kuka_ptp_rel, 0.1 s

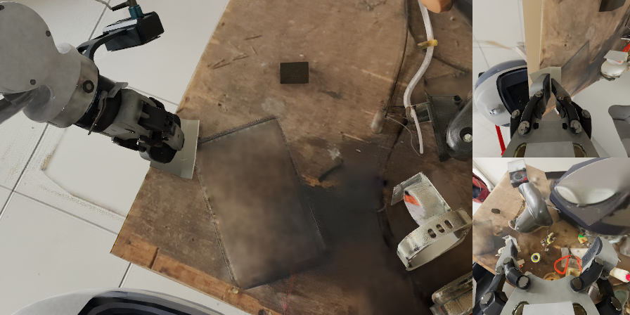R joints -97 -35 122 -107 -18 -24 71, 453 -433 223, 73 33 -59, 40 -92 -1, 126. L joints 73 -66 -52 -98 14 38 -63, 369 34 10, 10 -58 -81, 13 -80 59, 0. Camera 206 -143 705, 23 15 -96, 33 -94 -7

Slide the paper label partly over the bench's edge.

L: PTP_REL {A1 -0.08, A2 0.01, A3 0.12, A4 -0.15, A5 0.11, A6 0.24, A7 -0.06}
